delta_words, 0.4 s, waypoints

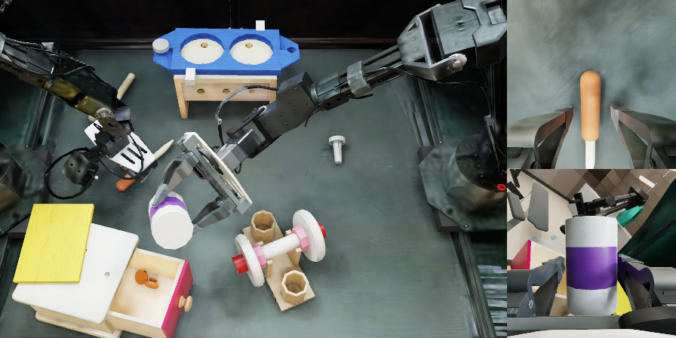R -109 657 347, -67 12 -73, -59 -69 42, 58. L -225 841 543, 1 100 1, -77 0 63, 42. Camera 857, 2 84 55, 100 -2 0

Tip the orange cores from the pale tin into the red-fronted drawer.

R right 7 down 22 away 18 tipaway 23 ccw 7 tipleft 23 close 15 L tipaway 0
